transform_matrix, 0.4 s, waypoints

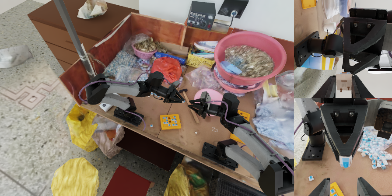R 121 -41 231, -1 97 -23, 100 0 -1, 25. L 123 13 229, 1 -99 -14, 2 -14 99, 14. Camera -353 0 928, 49 23 -84, 43 -90 0
right matrix: 0.011 1.000 -0.006 0.121 0.225 0.003 0.974 -0.041 0.974 -0.012 -0.225 0.231; gripper: 0.025
left matrix: 1.000 0.019 0.006 0.123 0.008 -0.143 -0.990 0.013 -0.018 0.990 -0.143 0.229; gripper: 0.014

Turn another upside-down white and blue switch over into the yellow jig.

right matrix: 0.008 1.000 0.000 0.123 0.150 -0.002 0.989 -0.032 0.989 -0.007 -0.150 0.238
left matrix: 1.000 0.007 0.009 0.124 0.009 -0.063 -0.998 0.008 -0.007 0.998 -0.063 0.238; gripper: 0.006
